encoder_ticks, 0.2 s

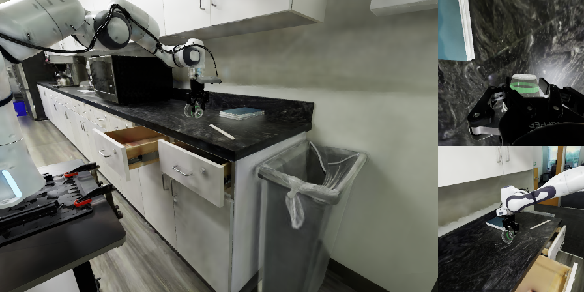R joints 12 59 4 -51 -4 110 -80, 772 191 44, 1 0 -100, -100 -7 -1, 68. Camera 87 -737 248, 63 70 -34, 74 -67 1
2185,2724,2091,1470,2001,3301,1143,68

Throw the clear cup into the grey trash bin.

2188,2721,2090,1482,2000,3276,1148,68
